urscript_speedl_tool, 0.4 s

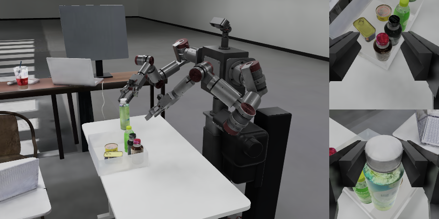R -231 568 1700, -41 49 -77, -88 0 47, 38. L -64 558 1433, -56 70 44, 62 1 78, 46. Camera 853, 0 34 94, 100 0 0

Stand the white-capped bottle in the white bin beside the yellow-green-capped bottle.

speedl(in_tool([-0.113, 0.001, 0.057, 0.00, -0.01, 0.00]), a=5) # right
rq_move(255) # right
speedl(in_tool([0.000, 0.000, 0.000, 0.00, 0.00, 0.00]), a=5) # left
rq_move(106) # left
